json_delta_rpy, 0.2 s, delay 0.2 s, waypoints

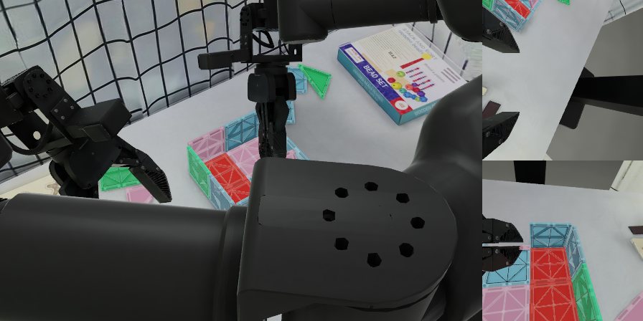R 409 -31 67, -56 34 -76, 80 -1 -60, 6. L 336 229 181, -55 -32 -77, -50 87 0, 87. Camera -108 381 872, 53 -36 -77, -56 -83 0

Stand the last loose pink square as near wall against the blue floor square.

{"right": {"position": {"x": -5.6, "y": -1.1, "z": -2.0}, "rotation": {"roll": 0.2, "pitch": 0.2, "yaw": -0.3}, "grip": 0.00}, "left": {"position": {"x": 0.9, "y": 0.3, "z": -0.2}, "rotation": {"roll": 0.1, "pitch": 0.0, "yaw": -0.1}, "grip": 0.81}}
